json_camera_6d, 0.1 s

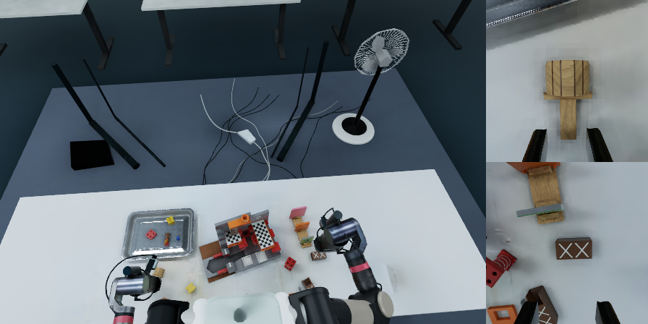R 361 379 1267, -3 52 85, 100 -5 7, 48. L -416 552 1314, 6 34 94, 98 16 -12, 34. Camera 1426, -2 -57 -82
{"right": {"position": [0.361, 0.379, 1.267], "rotation": [-0.079, -0.850, 0.520, 0.996, -0.051, 0.068], "gripper": 0.048}, "left": {"position": [-0.416, 0.552, 1.314], "rotation": [0.189, -0.927, 0.323, 0.980, 0.158, -0.121], "gripper": 0.034}}

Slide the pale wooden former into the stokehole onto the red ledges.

{"right": {"position": [0.361, 0.379, 1.267], "rotation": [-0.079, -0.850, 0.520, 0.996, -0.051, 0.068], "gripper": 0.048}, "left": {"position": [-0.414, 0.555, 1.323], "rotation": [0.189, -0.927, 0.324, 0.980, 0.157, -0.123], "gripper": 0.033}}
